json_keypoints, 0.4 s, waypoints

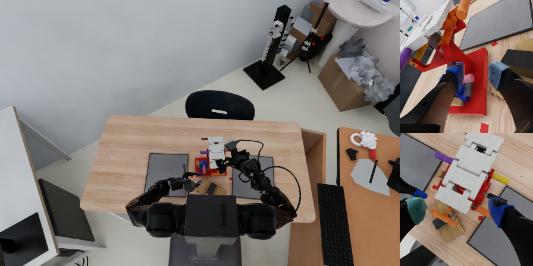R 297 -73 245, 50 41 -76, 50 -85 -13, 75. L 246 41 108, 32 -93 -20, -81 -16 -56, 29. Camera -111 17 1246, 47 2 -88, 2 -100 -2
{"right": {"points": [237.2, -123.0, 336.6, 273.2, -33.1, 251.5, 320.7, -113.8, 238.8]}, "left": {"points": [207.1, 152.2, 131.4, 225.8, 37.1, 93.8, 265.7, 45.1, 121.4]}}

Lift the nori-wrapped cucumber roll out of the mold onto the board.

{"done": true}
